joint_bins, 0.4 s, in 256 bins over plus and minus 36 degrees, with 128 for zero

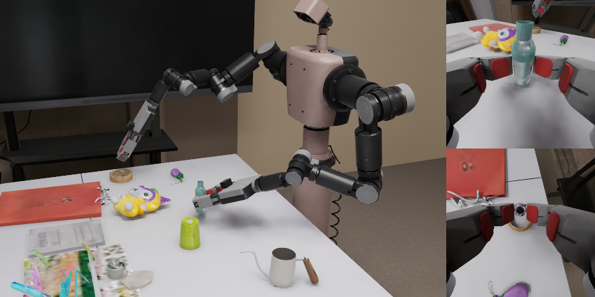R joints -36 82 -143 59 20 -72 -131, 699 -416 97, 52 -11 -85, -20 -98 1, 17. L joints -80 -93 131 -111 -10 42 21, 493 24 67, 56 -72 -42, -80 -60 -3, 9. Camera 995 1675 895, -32 -88 -34, -94 34 0

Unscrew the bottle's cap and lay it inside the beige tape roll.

129 129 128 126 128 128 128 40 128 129 126 130 123 127 131 0
